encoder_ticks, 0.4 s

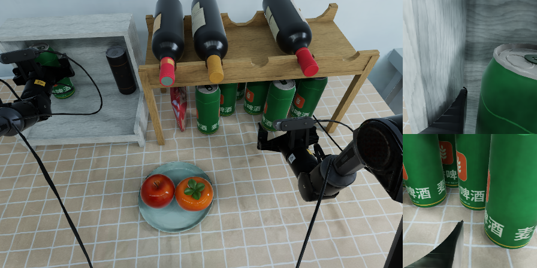R joints 5 116 -31 4 -64 -2, 436 -273 58, 96 2 -28, 2 -100 1, 97. L joints 4 133 -96 -9 -28 2, 662 349 167, 99 14 -10, 14 -99 4, 89. Camera 13 -37 595, 62 -4 -79, -10 -99 -3
2105,3370,1690,2095,1315,2028,97,2097,3557,957,1943,1734,2075,89

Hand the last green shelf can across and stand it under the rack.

2116,3332,1722,2066,1311,2037,99,2100,3575,930,1939,1768,2101,84
